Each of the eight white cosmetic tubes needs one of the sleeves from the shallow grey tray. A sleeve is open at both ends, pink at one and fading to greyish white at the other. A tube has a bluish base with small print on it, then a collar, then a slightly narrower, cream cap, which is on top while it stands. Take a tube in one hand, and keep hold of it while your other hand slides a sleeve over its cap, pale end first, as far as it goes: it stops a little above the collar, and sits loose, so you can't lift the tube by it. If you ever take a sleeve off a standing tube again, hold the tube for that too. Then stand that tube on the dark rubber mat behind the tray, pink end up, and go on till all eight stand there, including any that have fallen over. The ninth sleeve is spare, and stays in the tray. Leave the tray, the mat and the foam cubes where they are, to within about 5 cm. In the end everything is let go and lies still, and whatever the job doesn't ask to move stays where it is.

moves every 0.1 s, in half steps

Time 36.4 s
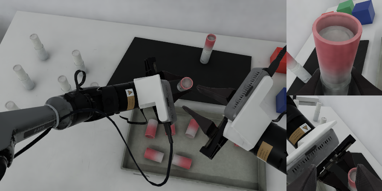C562 R523614308434529569564474572038 L527642333587530539527538411023

R515472481445576570500 L577542605448428491490
R511486480441570573500 L576540601443432485490
R507504481437564572500 L565548584448446482490
R503514479435560572500 L554556568456458481490
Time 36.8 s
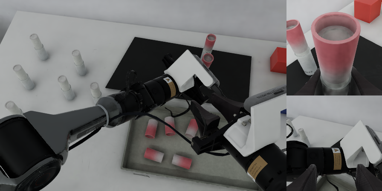C562 R527614305457535583590525536038 L540653349570540559562507422023

R499524480434558568500 L531552541476476488490
R493524481434558566500 L516542520491490495490
R489522484435558562500 L507520507
R487526486435556558500 L509500505511506502490
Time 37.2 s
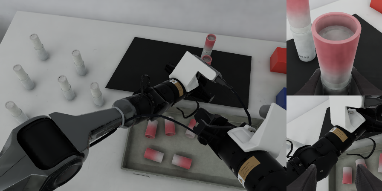C562 R530621301473557578576562481038 L542662352566544561570494429023

R488536490434558554500 L508494501513506502490
R486544492431558548500 L506494499511506504490
R487546494430560544500 L504494499511506506490
R491546495430562542500 L504494497509508507490
